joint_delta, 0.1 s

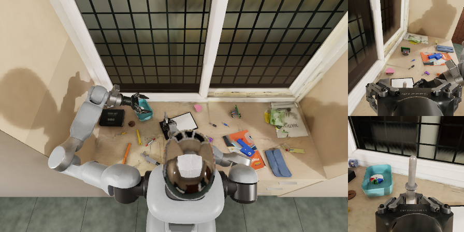R joints -39 74 -40 102 56 -25 56, 518 107 132, 82 29 -50, 34 -94 0, 20. L joints 22 -22 9 -90 -46 27 71, 490 185 344, 15 -85 -51, -97 -22 8, 102. Camera -151 26 1309, 50 2 -86, 0 -100 -2

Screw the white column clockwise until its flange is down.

R485545500480499520575495
